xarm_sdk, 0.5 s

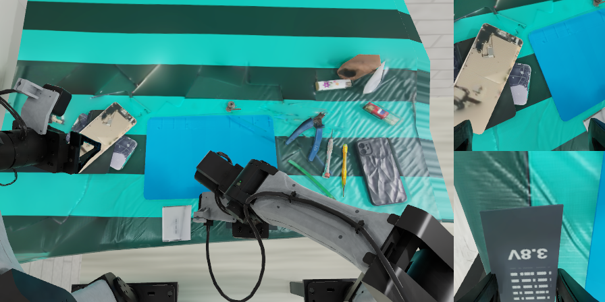R 162 -23 34, -3 -4 -100, 100 -6 -3, 41. L 286 294 170, 39 -40 -83, -36 -90 26, 83. Camera 53 27 814, 31 -1 -95, -2 -100 0
right.set_servo_cartesian([161.6, -22.6, 33.8, -178.2, 2.3, 86.5])
right.set_gripper_position(357)
left.set_servo_cartesian([285.8, 294.3, 169.5, 162.8, -29.4, -13.3])
left.set_gripper_position(723)

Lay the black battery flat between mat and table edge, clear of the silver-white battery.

right.set_servo_cartesian([164.9, -15.1, 23.4, -180.0, 0.4, 90.4])
right.set_gripper_position(0)
left.set_servo_cartesian([285.8, 294.2, 169.5, 162.8, -29.4, -13.3])
left.set_gripper_position(722)
